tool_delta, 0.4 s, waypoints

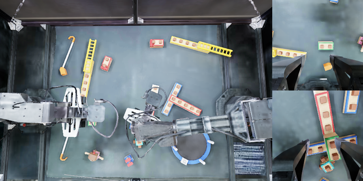R 32 748 -21, 11 97 19, 92 -3 -40, 44. L -189 649 -3, 17 99 0, -1 1 -100, 43. Camera 853, -1 99 11, 100 1 0

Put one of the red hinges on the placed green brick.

R605442515495490548506 L500500500500500500501
